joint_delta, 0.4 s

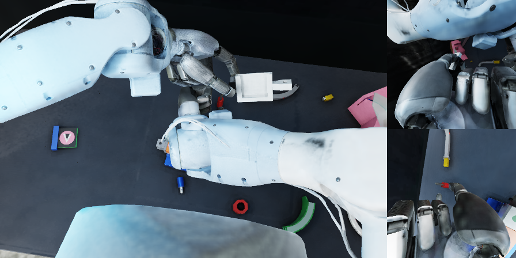R joints 92 -8 -36 79 -132 43 -29, 527 -54 54, 58 -65 -50, -74 -67 1, 35, tips -54 -72 198, -52 -113 199, -27 -76 98, -7 -80 92, 11 -87 83. L joints 106 -28 -14 82 -22 23 -22, 460 -74 268, -51 -65 -56, 80 -13 -58, 18, tips -45 83 194, -45 111 195, -22 76 100, -3 78 94, 16 85 83. Camera 201 -15 773, 33 2 -94, 5 -100 0

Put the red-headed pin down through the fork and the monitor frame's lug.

R442532517396521503483499i500500500 L500500500500500500500482t500500500
